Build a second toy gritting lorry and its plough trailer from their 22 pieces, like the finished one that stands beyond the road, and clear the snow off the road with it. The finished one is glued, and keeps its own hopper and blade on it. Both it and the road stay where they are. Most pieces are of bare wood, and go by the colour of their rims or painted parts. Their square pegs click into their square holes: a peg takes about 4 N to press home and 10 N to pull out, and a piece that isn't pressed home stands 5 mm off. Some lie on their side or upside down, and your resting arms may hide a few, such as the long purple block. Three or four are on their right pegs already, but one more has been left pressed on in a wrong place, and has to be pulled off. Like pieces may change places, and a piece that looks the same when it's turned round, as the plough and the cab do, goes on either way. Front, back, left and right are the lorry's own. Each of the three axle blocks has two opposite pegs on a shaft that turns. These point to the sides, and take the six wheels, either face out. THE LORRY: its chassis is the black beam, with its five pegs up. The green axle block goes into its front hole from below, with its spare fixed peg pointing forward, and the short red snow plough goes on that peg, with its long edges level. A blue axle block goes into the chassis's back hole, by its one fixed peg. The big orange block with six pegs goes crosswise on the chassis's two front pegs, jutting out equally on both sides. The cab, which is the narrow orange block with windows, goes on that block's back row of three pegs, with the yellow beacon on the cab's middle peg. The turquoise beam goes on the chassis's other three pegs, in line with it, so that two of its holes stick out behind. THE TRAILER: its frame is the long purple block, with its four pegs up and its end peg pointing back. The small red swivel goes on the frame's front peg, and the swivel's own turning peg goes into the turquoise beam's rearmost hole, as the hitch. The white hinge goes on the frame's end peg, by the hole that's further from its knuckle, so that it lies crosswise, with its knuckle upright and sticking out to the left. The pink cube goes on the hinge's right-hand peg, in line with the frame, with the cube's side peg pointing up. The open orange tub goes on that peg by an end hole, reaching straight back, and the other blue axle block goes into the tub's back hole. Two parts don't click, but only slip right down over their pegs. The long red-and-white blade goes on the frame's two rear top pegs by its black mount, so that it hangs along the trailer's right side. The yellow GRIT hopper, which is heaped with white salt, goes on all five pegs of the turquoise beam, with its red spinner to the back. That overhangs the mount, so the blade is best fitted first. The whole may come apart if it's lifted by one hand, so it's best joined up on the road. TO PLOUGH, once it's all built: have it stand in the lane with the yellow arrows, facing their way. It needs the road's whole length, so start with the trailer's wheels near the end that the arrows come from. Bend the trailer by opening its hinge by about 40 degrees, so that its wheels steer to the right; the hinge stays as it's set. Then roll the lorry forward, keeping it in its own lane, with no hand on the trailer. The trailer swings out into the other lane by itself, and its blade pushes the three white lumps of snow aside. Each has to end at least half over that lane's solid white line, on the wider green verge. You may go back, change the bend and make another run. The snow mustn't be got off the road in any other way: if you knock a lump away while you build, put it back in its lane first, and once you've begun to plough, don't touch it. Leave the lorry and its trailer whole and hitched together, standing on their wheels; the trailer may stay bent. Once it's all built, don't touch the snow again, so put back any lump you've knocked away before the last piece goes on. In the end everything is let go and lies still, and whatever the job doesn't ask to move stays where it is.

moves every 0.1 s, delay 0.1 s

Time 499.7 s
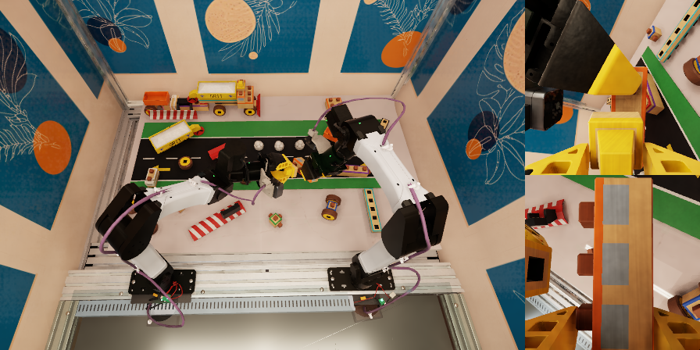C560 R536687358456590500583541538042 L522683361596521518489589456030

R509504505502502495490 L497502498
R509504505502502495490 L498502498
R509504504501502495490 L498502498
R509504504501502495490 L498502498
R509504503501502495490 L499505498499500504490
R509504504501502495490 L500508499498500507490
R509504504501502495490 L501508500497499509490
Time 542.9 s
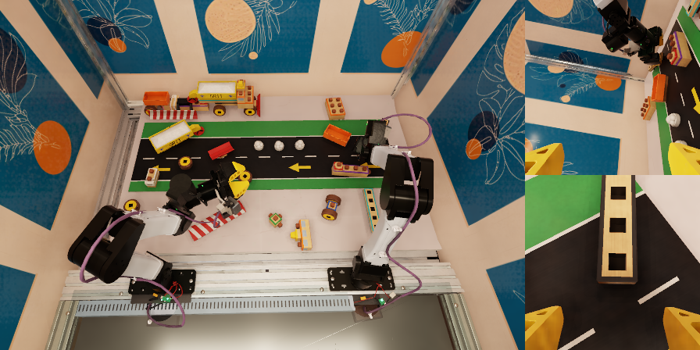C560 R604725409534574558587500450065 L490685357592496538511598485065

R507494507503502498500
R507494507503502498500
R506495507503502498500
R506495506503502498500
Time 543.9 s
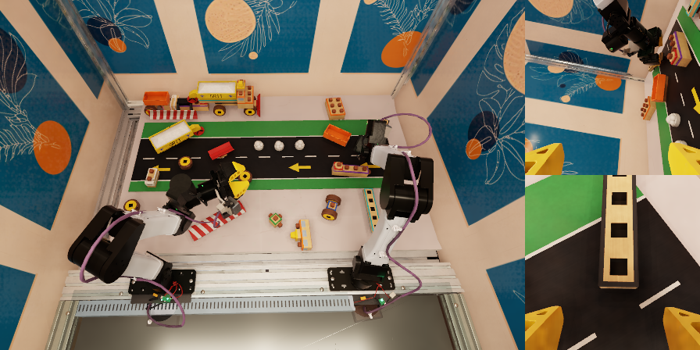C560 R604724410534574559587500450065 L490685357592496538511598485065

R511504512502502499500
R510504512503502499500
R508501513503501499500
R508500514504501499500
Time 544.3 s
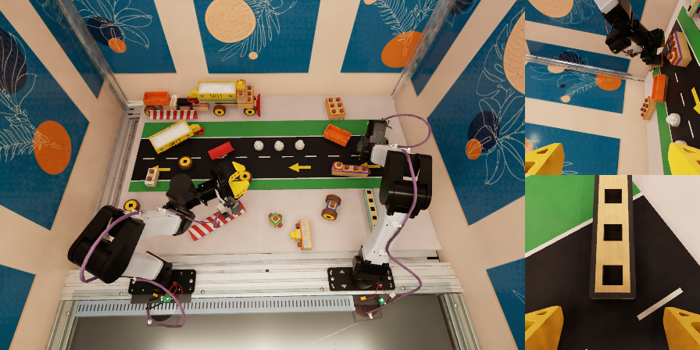C560 R606728412535574558586500449065 L490685357592496538511598485065

R507500513503500499500
R507500512503500498500
R507501512503500498500
R507501511503500499500
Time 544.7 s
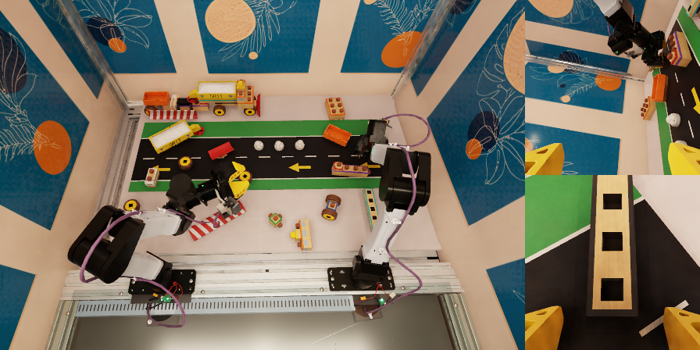C560 R607730414535574558586499449065 L490685357592496538511598485065

R507500511
R506498509
R505496508503500499500
R503496507
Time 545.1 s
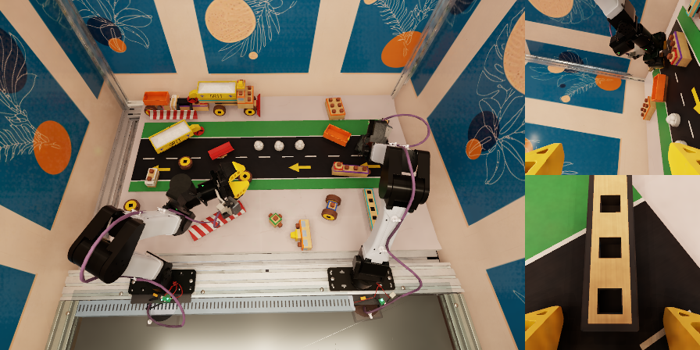C560 R608731415535573558586500448065 L490685357592496538511598485065

R503496507
R503496506
R503496506
R503496506
R503496506
R504496506
R503497505
R502498503
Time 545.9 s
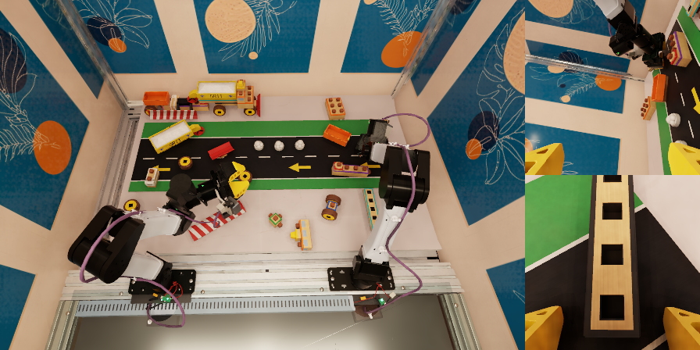C560 R609730416536572559586500448065 L490685357592496538511598485065

R501500502
R501500502
R501500502
R501500502
R501499502
R501499502
R501499501
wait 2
R501500501500500499460
R501500501500500499460
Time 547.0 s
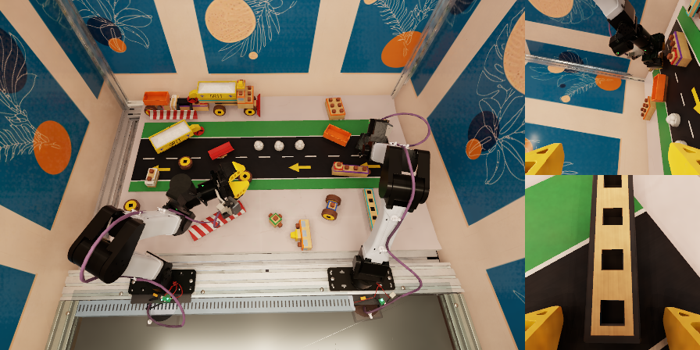C560 R609730417536572559586500449046 L490685357592496538511598485065

R501500500500501500460
R501500500500501500470
R501500500500500500470
R500500500500500500470
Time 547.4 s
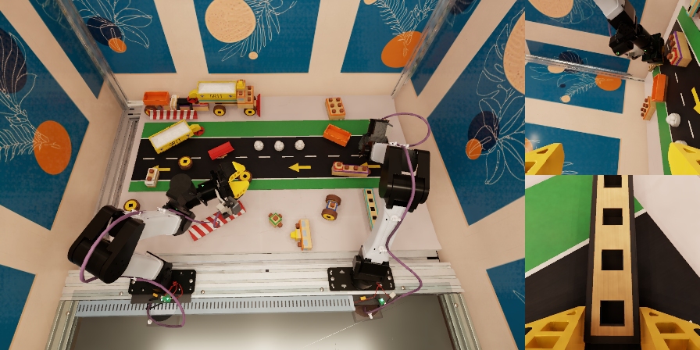C560 R609730417536572560586500449031 L490685357592495538511598485065

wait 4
R501491500 L494496502500498500500
R501482500 L489492504500496500500
R493471501502500502490 L481486505500494500500
R486462500504499504490 L474482506500492500500
R473457497507497509490 L473484505499492500500
R463452498511496512490 L476490503497492501500
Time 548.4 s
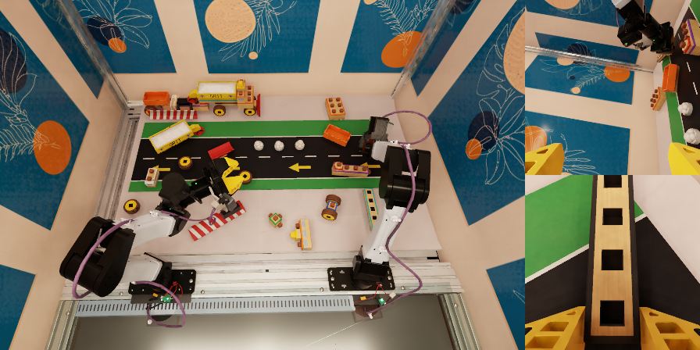C560 R608727417534573560586502449031 L483677359589492545514599491065

R460455499512495513490 L482497502495494502500
R455464494511495515490 L484500501494495502500
R454473488509495517490 L484501501495495502500
R457476487508495516490 L485500501495495501500
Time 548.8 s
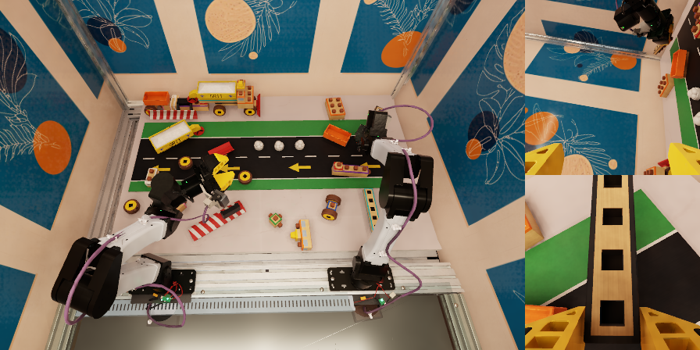C560 R597716418522569569588517455031 L477675360586493551514599490065

R455471488510494517490 L488499499496496501500
R454467488511494518490 L490500499496497501500
R456467489511494517490 L491502500496497501500
R455465488511494518490 L492502500497498501500
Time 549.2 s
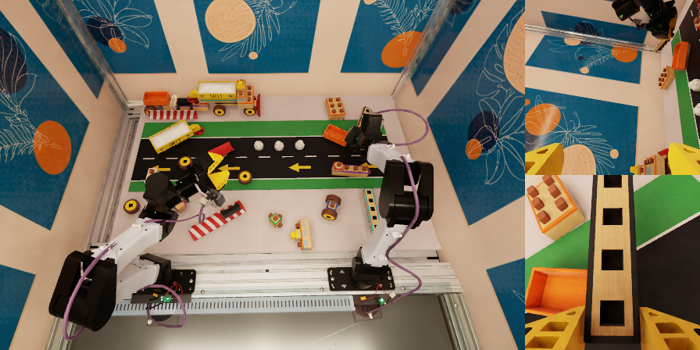C560 R585712415508568573587532461031 L474673360584493554514598490065

R454465487511493518490 L494502500497498501500
R457467485510493517490 L496501499
R456467483510492518490 L497501499
R455468481509492519490 L497500500
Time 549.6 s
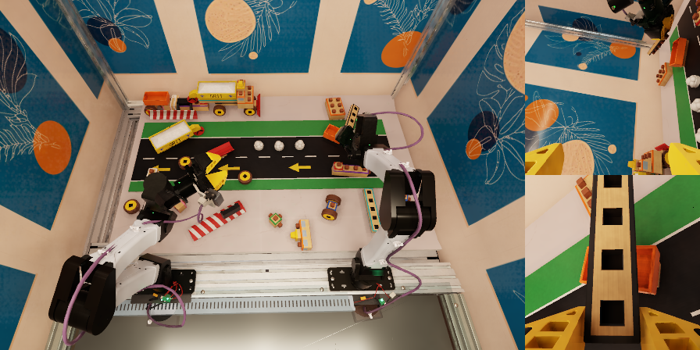C560 R573707412494563577583546469031 L473673360583495555514598489065

R458470481508492518490 L497500500
R456469479508491519490 L497500500
R456469476507491520490 L497499500
R459471476506491519490 L497499500
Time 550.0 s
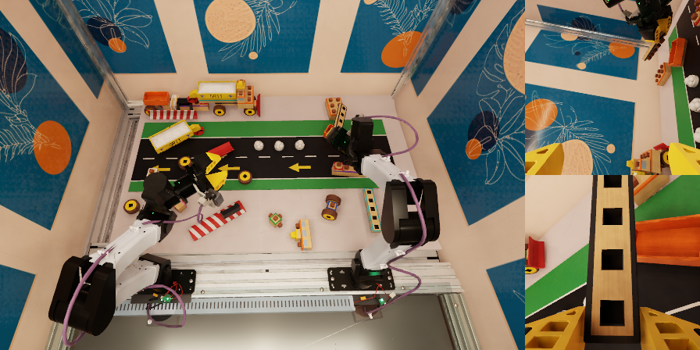C560 R562702407479558579577560477031 L473674360583495555514598488065

R459471474506490519490 L503503499
R459472472505490519490 L509506499
R462474472504490518490 L512509499500500499500
R461474469503489518490 L519515498
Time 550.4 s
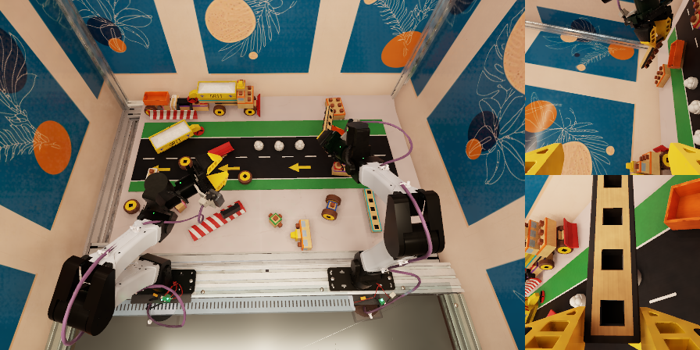C560 R551698400464552577568571484031 L476675359585495553513598487065

R461474467503488519490 L523520497500498499500
R464477468502489518490 L521520495
R465478466501489518490 L521521492500496499500
R466478465501488518490 L521520489502496498500
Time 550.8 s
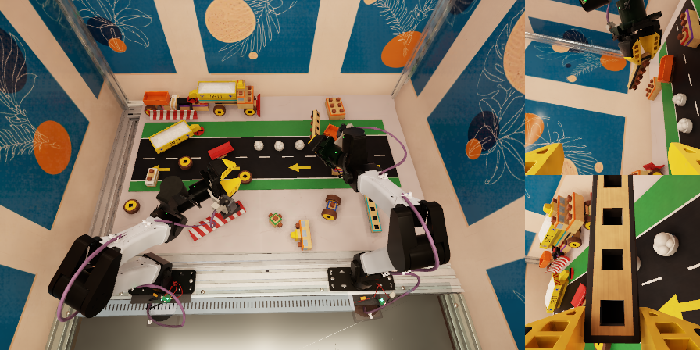C560 R541695393450547573558580489031 L485680357586497550513598485065

R468479464501488517490 L522521487502496498500
R467479461500487517490 L519520487502495498500
R467479458498486518490 L516514487503494497500
R471481461498487516490 L510508489504494497500
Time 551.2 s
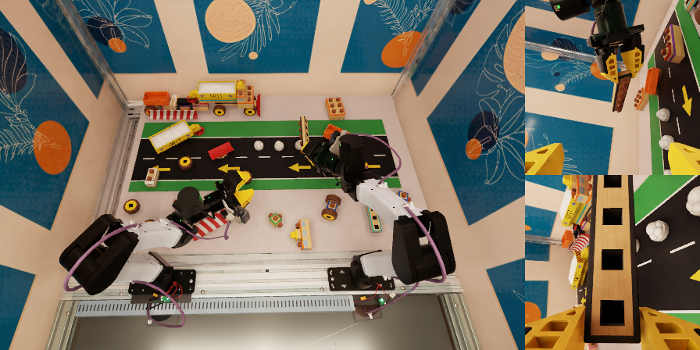C560 R532692383436541565548588492031 L495689350588498548512598482065

R472482459497486516490 L508504497504494497500
R473484456497485516490 L508500504503494498500
R476486458497486515490 L507499506503495498500
R476486455496485515490 L508494507504496498500
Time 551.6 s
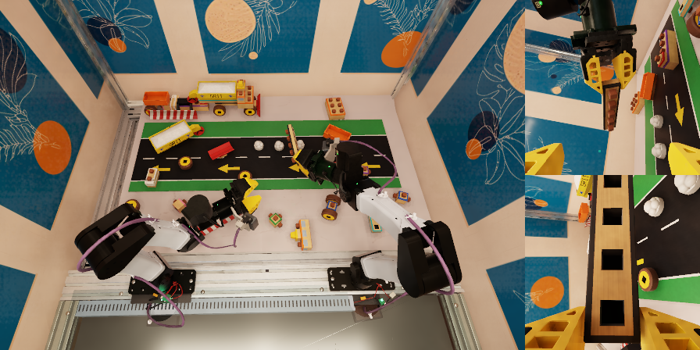C560 R525691373424535555537592492031 L499693349587499550512598482065

R476485454495485515490 L508490509504496497500
R480486458496486513490 L507490508504497497500
R482487458495486513490 L505491507504497498500
R485489460495487512490 L503493505503498498500
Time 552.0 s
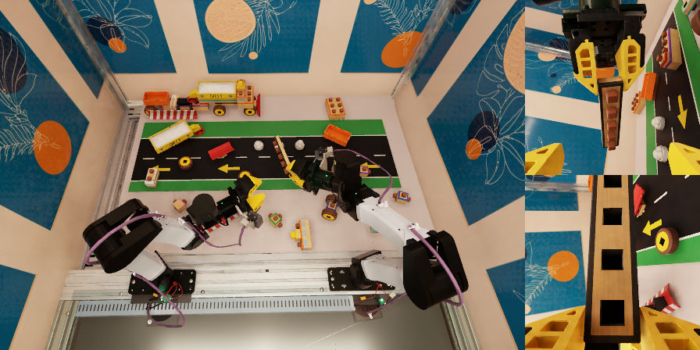C560 R519689363415530544528595489031 L502692351586498551513598483065

R486490461495487511490 L502493503503498498500
R489490464496488509490 L502495503503498499500
R491490469497490508490 L501495502503498499500
R493492471498491507490 L501495502503498499500
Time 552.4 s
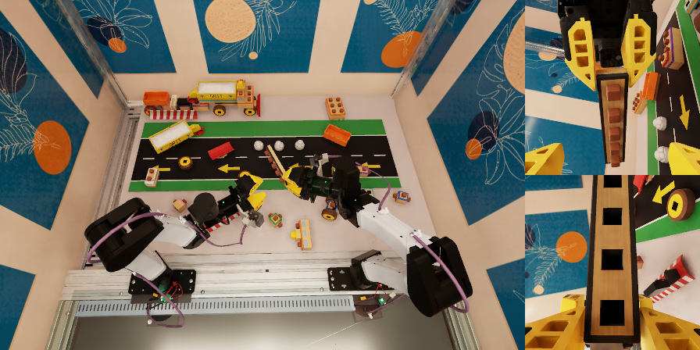C560 R516689356410526535522596486031 L502691351586497551513598483065

R494493474498491507490 L501495502503498499500
R496494478499493506490 L501495502503498499500
R496493480500493505490 L501495502503498499500
R496493479500493505490 L501495502503498499500
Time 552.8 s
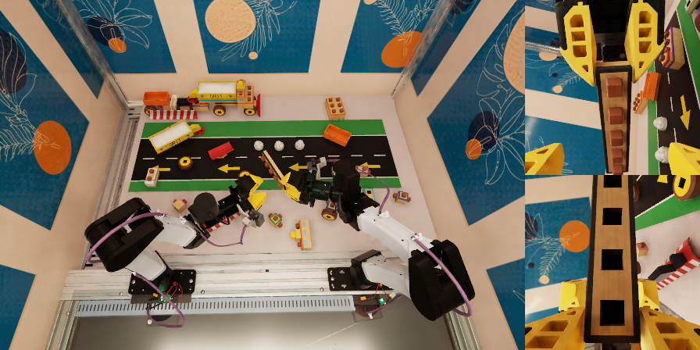C560 R514689352408524530520597484031 L502691351586497551513598483065

R496493478500493505490 L500496502503498499500
R497494480500494504490 L500496502
R497494482500495504490 L499496502
R498494484500495504490 L500496501
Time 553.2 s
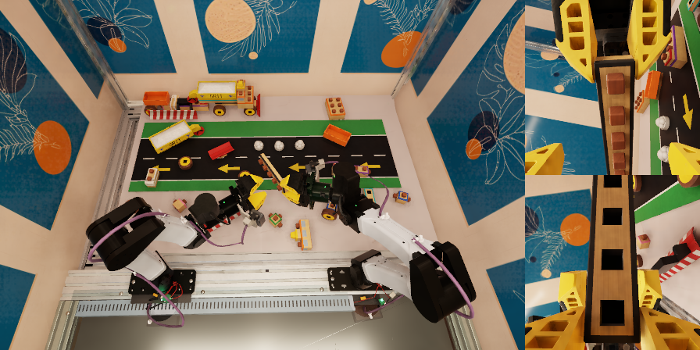C560 R514688350406523527519597483031 L502691352585496552514598485065

R498495484500496503490 L500497501
R498495485501496503490 L500497501
R499495486501496503490 L500497501
R499497487501496503490 L500497501
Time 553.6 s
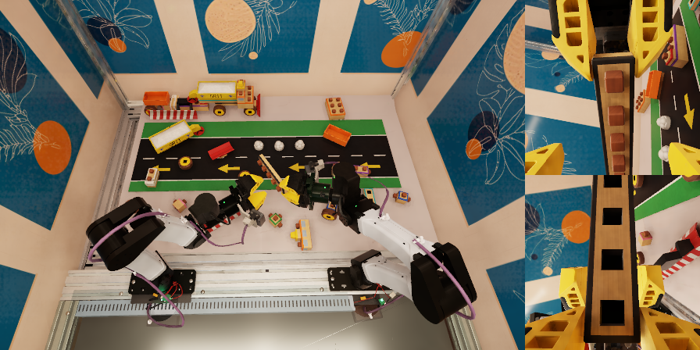C560 R513688349406522526518597483031 L502691352585496552514598485065

R499497487501497503490 L500497501
R500497488501497503490 L500498500
R500496488501497502490 L500498500
R499495488501497502490 L499498500
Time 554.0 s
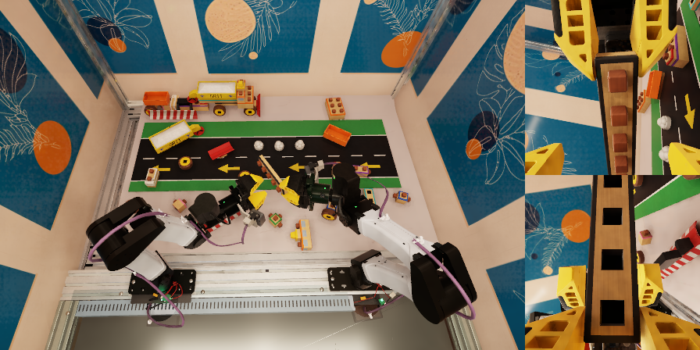C560 R513688349406522526518597483031 L503690352585496552514598485065

R499495489501497502490 L499498500
R499495489501497502490 L499498501
R499495489501497502490 L499498501
R499495489501497502490 L499498501
R499495489501497502490 L499498500
R500497490500497502490 L499498501
R500500492
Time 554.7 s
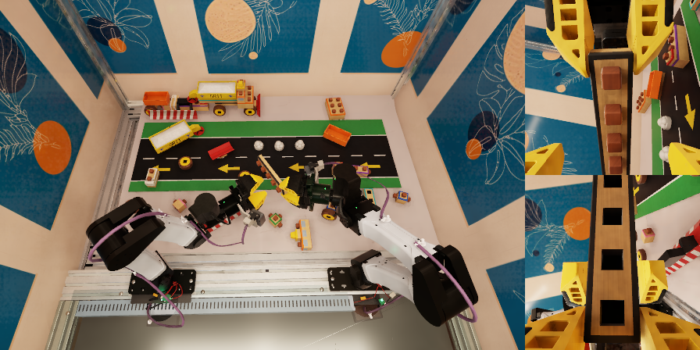C560 R513686347405520524517597485031 L503690352585496552514598486065

R500502496
R500502497
R500502498
R500502498
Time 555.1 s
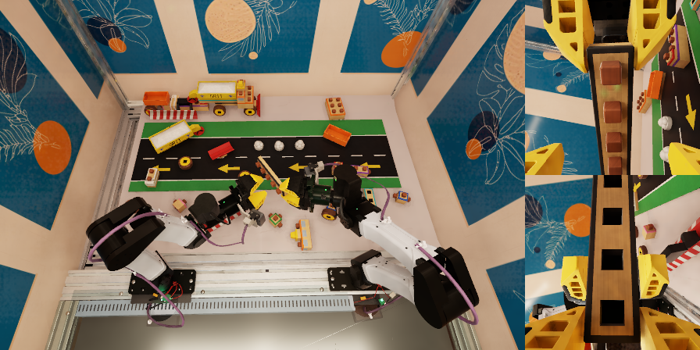C560 R513686346405520524517597484031 L503690352585495552514598486065

R500502498
R500502498
R500502498
hold
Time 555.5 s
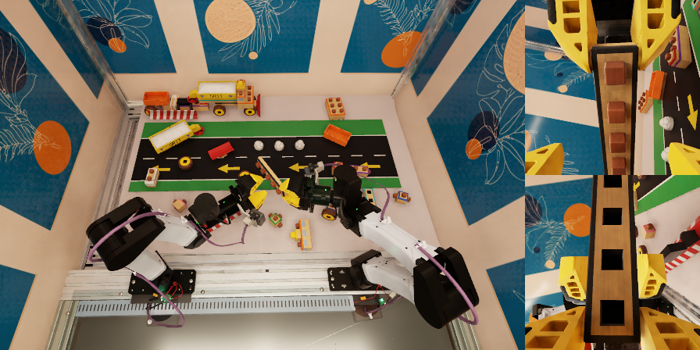C560 R513687346405520523517597483031 L503690352585495552514598486065

hold
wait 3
L505502505498501499500
L509503510496502499500
L508503509496502499500
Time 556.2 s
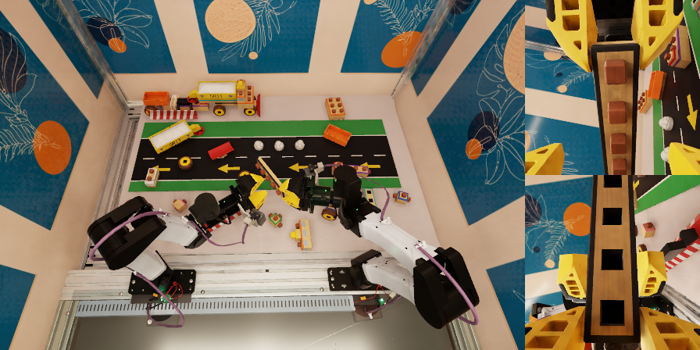C560 R513687346405520523516597484031 L504691353585496552514598486065

L508500507497502499500
L508501505497502499500
L509502505497502499500
L509503504496502500500
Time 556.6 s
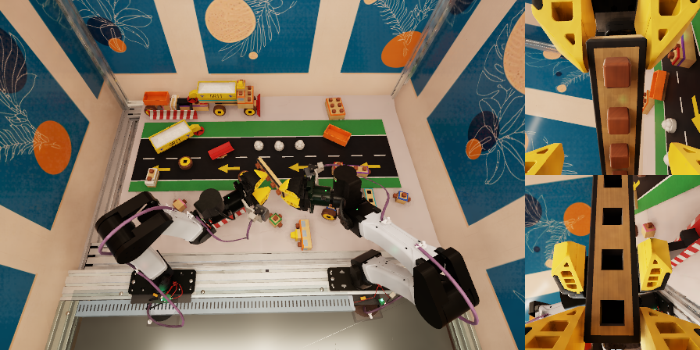C560 R513687346405520523516597484031 L506690356585495552515598486065

L509502503496502500500
L509502502497502500500
L509506502496502500500
L508509502495502501500
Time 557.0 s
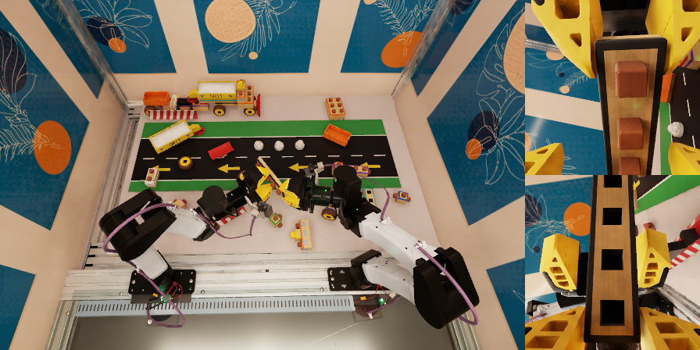C560 R513687346405520523516597484031 L508689358585493552516598487065

L506506500495502501500
L505503498496502500500
L504505498496502500500
L503505497496502501500
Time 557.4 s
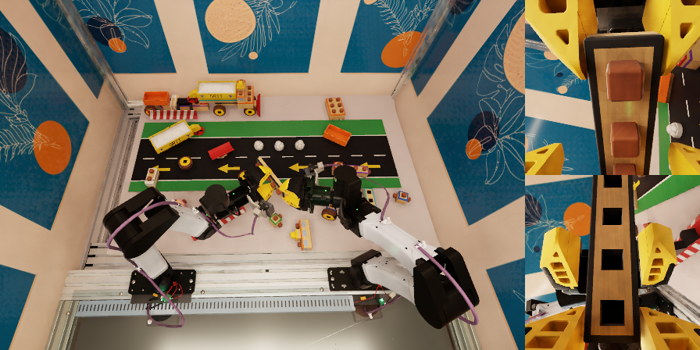C560 R513687346405520523516597484031 L509689358585494552515598487065

L503505497496502501500
L503505497496502501500
L503505497496502501500
L503505497496502501500
L503505497496502500500
L503503497497502500500
L502502498
L502502499
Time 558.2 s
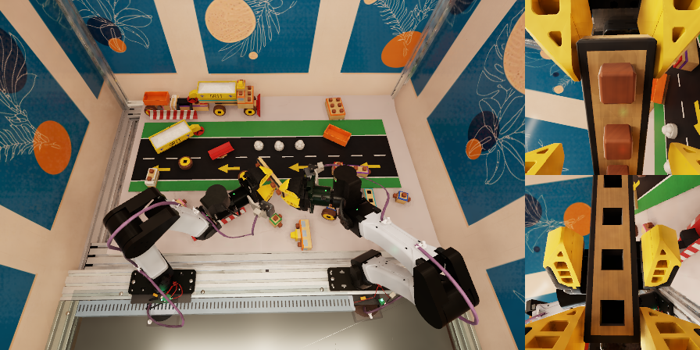C560 R513687346405520523516597484031 L509690358585495552515598484065

L501502499
L501502499
L501502499
L501502499
L501502499
L501502499
L501502499
L501502499
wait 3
L501501499499501500460
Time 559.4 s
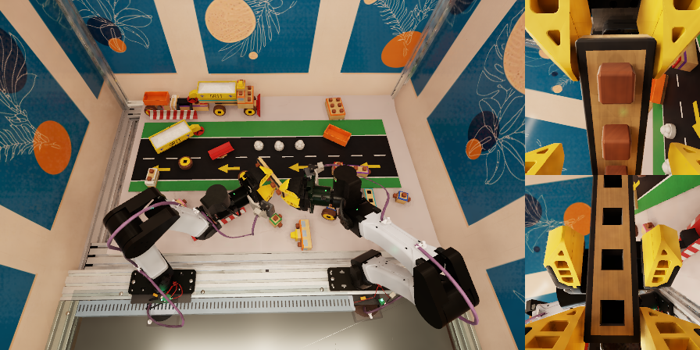C560 R513687346405520523516597484031 L509690358585495552515597484065

L501501499499501500460
L501501499500501500460
L501500499500501500469
L501500499500501500470
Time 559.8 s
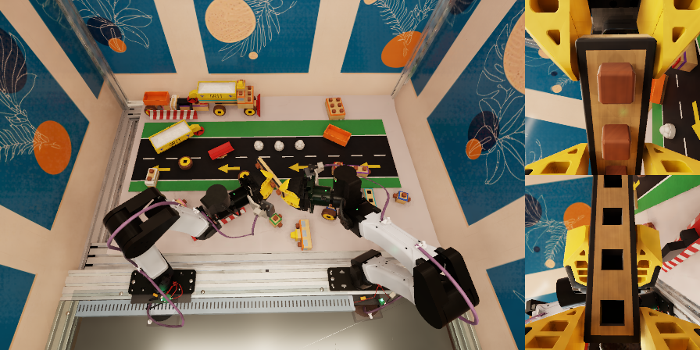C560 R513687346405520523516597484031 L509690358585496552515597483031

L501500499500501500470
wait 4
R500500500501500500535
R500500500501500500535
R500500500500500500529
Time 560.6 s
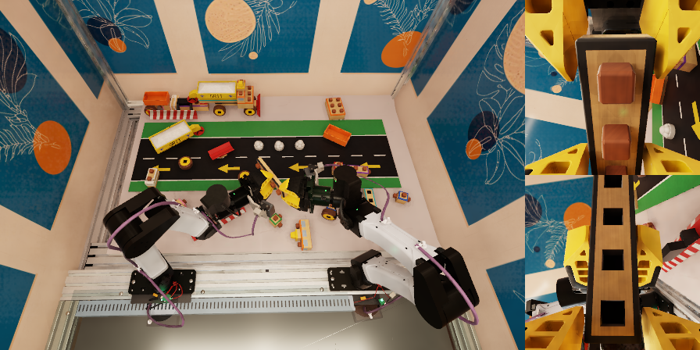C560 R513687346405520523516597484064 L510691358586496551515597483031

hold
hold
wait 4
R506500499
R512499497
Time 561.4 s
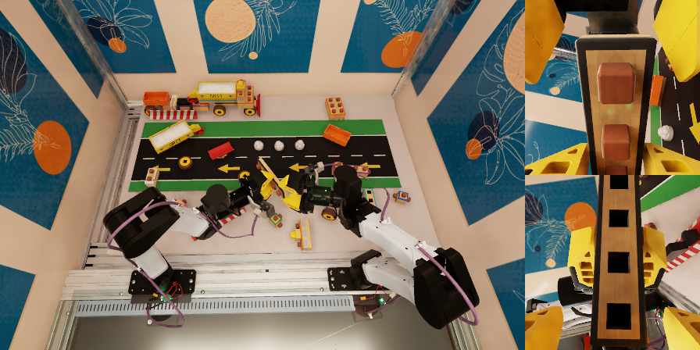C560 R513686346405519523516598485065 L510691358586496551515597482031

R519498496
R524501495
R527504492497500498500
R528505490496499498500
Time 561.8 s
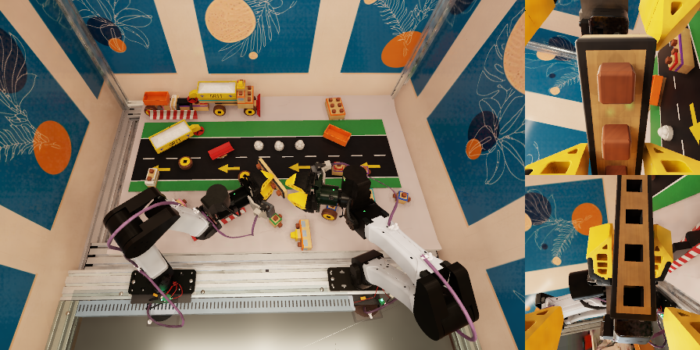C560 R519682345405517525514598487065 L510691358586496551515597482031

R527506491496499498500
R525507493495499498500
R526508503495504498500 L506503503496500502490
R530505513496510498500 L512507506491500504490
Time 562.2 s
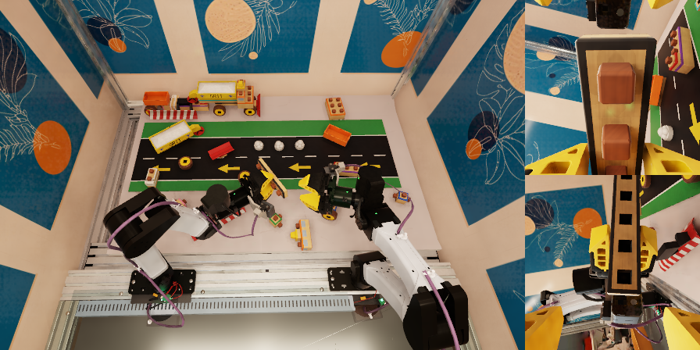C560 R528684345406518528514598485065 L510690358586496551515597483031

R534501520498515499500 L518512508485500506490
R536498523499517499500 L520520507480500509490
R528497518500513500500 L514523506482499509490
R529497516499513500500 L512526505480498511490
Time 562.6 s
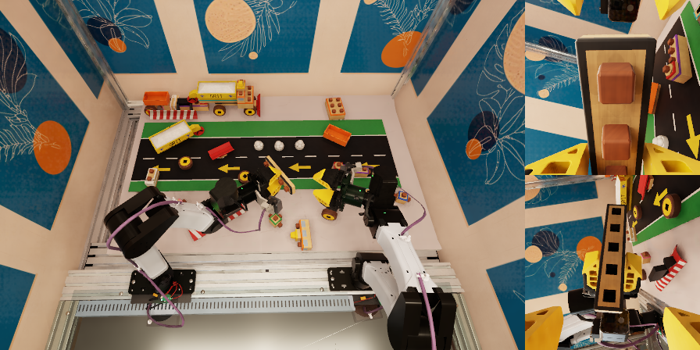C560 R540684352413519545512598481065 L517690360587504549512595472031

R533497517499515500500 L511527504479497512490
R530497515499513500500 L509523503481497511490
R531497513499513500500 L509522501480497511490
R533497513499514500500 L508524500478496513490
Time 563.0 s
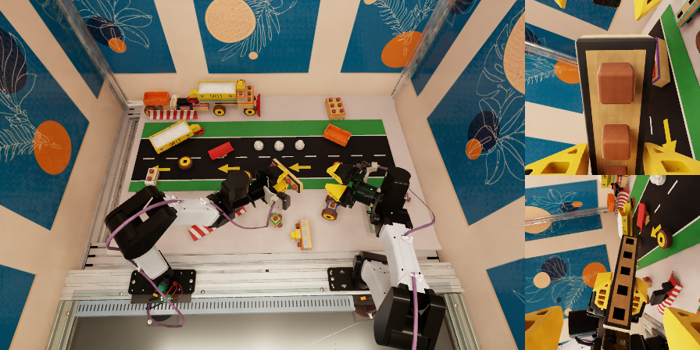C560 R549684357420519558509598480065 L522694361586518547505590457031

R535498512499515499500 L508522497476496514490
R532498510499513499500 L507521494475495515490
R524498507499510500500 L501523491474495517490
R520497505499508500500 L498523488474494518490
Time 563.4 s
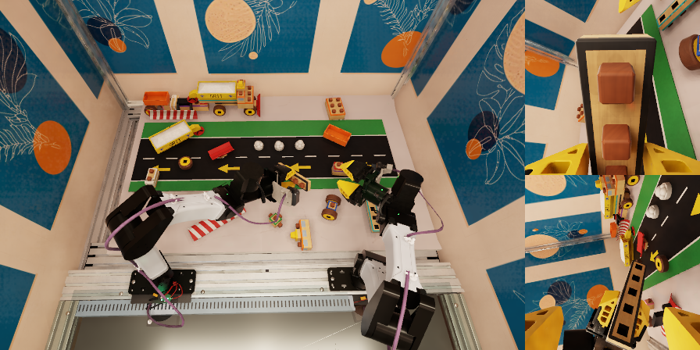C560 R560685360431519569506598479065 L527695361583534543498580440031

R513497503499505500500 L493521485475493519490
R509497502499503500500 L489518482475493520490
R506497502 L487518485463482507490
R505497501 L486517489452470494490
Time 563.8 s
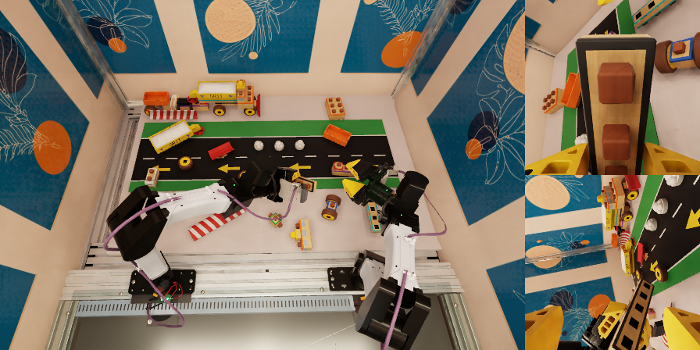C560 R562685361433519572505598479065 L529695357576552538494564423031

R504497501 L485518493444460484490
R504497501 L488513495440454478490
R503497501 L487500488451462488490
R503497501 L485490481461471500490
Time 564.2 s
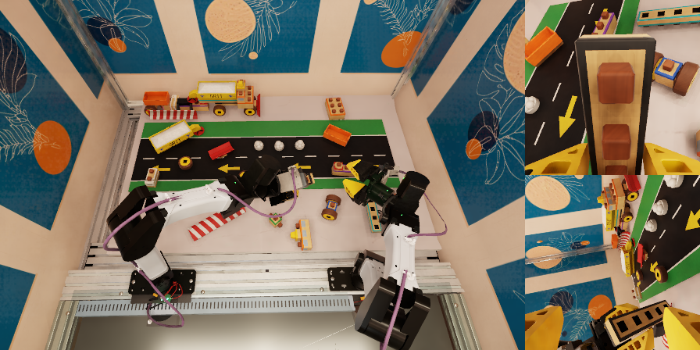C560 R563685360434519572505598479065 L527699356572560535534514407031

R503497502 L480485474470480510490
R503497502 L474486469475485516490
R503497501 L464499467476488521490
R503497501 L458507466477489525490
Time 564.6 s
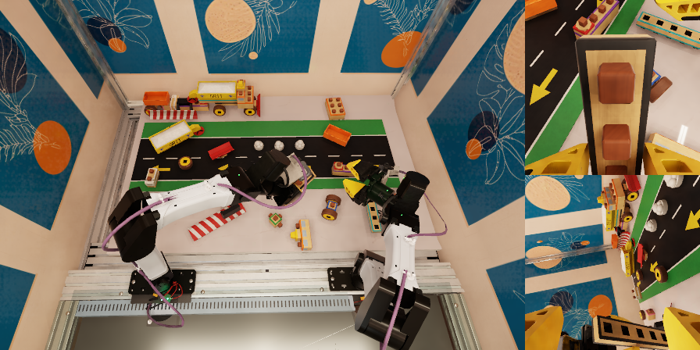C560 R563685360434519572505598479065 L526692350563572528547493412031

R503497502 L456513467479490527490
R503497502 L456518467480490529490
R503497502 L456525468481491531490
R503497502 L455530470481492533490
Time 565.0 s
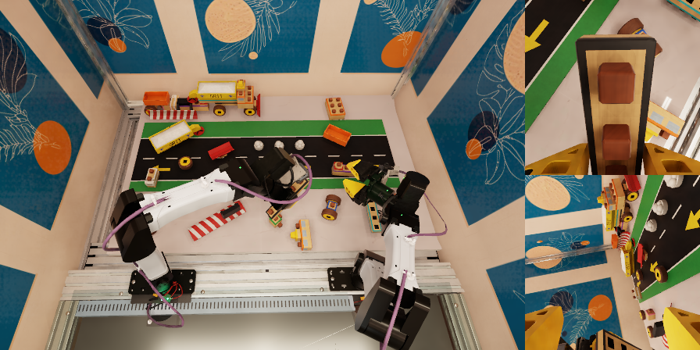C560 R563685360434519572505598479065 L520691342547586519556488418031

R503497501 L453529471482492533490
R503497501 L452525471483492533490
R502499501 L452521471485493532490
L454518473486494531490
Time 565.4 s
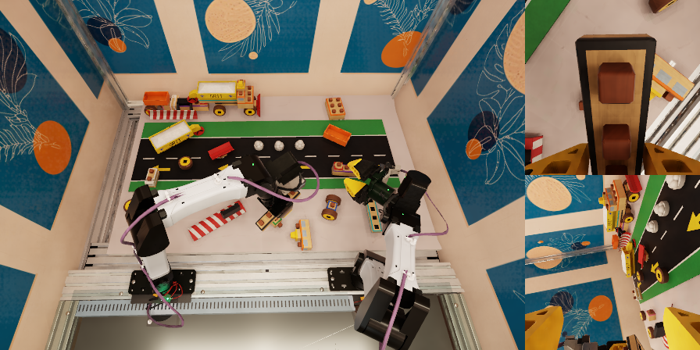C560 R563683361434519573505598479065 L513698336524597508564490423031

L459514478489496526490
L464515483492497522490
L468515486494498518490
L472515488495499516490
